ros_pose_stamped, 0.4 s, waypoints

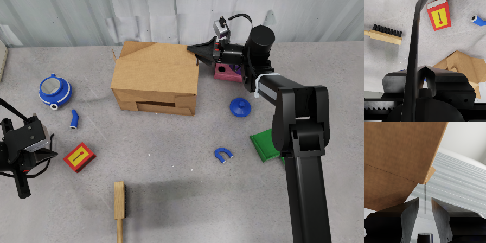R 596 -112 155, 24 97 1, -33 7 94, 20. L 322 239 190, 19 -55 -82, 94 33 0, 0. Camera 139 -20 740, 38 -6 -92, -12 -99 1
right_pose: {position: {x: 0.5956, y: -0.1121, z: 0.1555}, orientation: {x: -0.035, y: 0.702, z: 0.680, w: 0.208}}
right_gripper: {position: 0.0197}
left_pose: {position: {x: 0.3220, y: 0.2395, z: 0.1897}, orientation: {x: 0.550, y: 0.779, z: -0.176, w: 0.247}}
left_gripper: {position: 0.0000}

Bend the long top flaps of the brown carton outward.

right_pose: {position: {x: 0.5960, y: -0.1133, z: 0.1497}, orientation: {x: -0.025, y: 0.705, z: 0.680, w: 0.200}}
right_gripper: {position: 0.0000}
left_pose: {position: {x: 0.3220, y: 0.2394, z: 0.1894}, orientation: {x: 0.549, y: 0.779, z: -0.176, w: 0.246}}
